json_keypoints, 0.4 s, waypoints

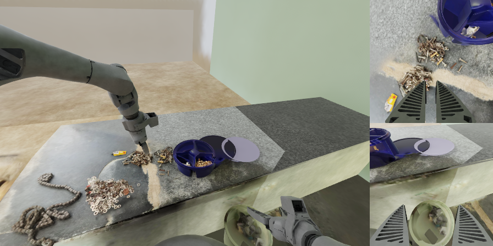R 352 -298 11, 71 1 -71, 1 -100 0, 119. L 588 222 114, 20 -3 -98, -82 -55 -15, 24. Base. Camera 39 24 637, 84 0 -55, 0 -100 0
{"right": {"points": [267.2, -298.2, 96.1, 351.6, -228.1, 11.3, 352.4, -367.0, 10.9]}, "left": {"points": [563.5, 226.1, 231.7, 569.7, 210.3, 111.0, 605.5, 234.1, 117.5]}, "base": [0.0, 0.0, 0.000]}

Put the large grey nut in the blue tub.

{"right": {"points": [267.4, -298.0, 96.2, 351.7, -228.0, 11.2, 352.4, -366.9, 11.0]}, "left": {"points": [512.5, 334.8, 210.0, 509.2, 327.5, 88.3, 549.5, 344.4, 94.2]}, "base": [-0.1, 0.1, 0.000]}
